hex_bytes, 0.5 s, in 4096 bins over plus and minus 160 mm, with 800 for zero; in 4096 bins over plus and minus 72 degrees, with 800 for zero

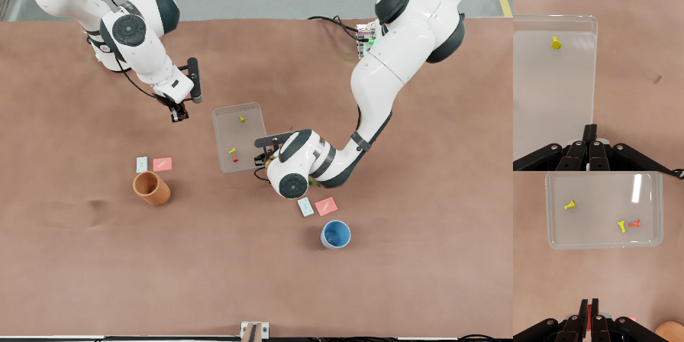R -237 849 500, 10 99 3, 16 2 -99, 8. L 30 1008 440, -13 79 60, 98 0 21, 2. Camera 1037, -2 94 35, 100 2 0

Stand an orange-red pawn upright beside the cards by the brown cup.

7077EE8CC869A316C5FFF800800800800800800FFE
